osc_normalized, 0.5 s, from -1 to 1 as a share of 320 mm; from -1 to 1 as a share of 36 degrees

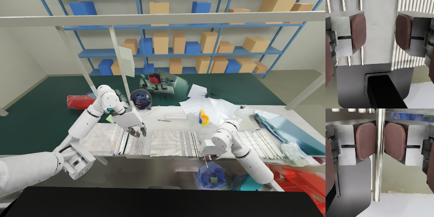R 363 -302 8, 0 0 -100, -1 -100 0, 17. L 504 180 119, 1 -26 -97, 4 -96 26, 44. Base. Camera 63 -2 886, 69 2 -73, 2 -100 -1

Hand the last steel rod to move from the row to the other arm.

[0.004, -0.007, -0.023, -0.007, -0.004, 0.003, 0.68, 0.000, 0.000, 0.000, 0.000, 0.000, 0.000, 0.10, 0.000, 0.000, 0.000]
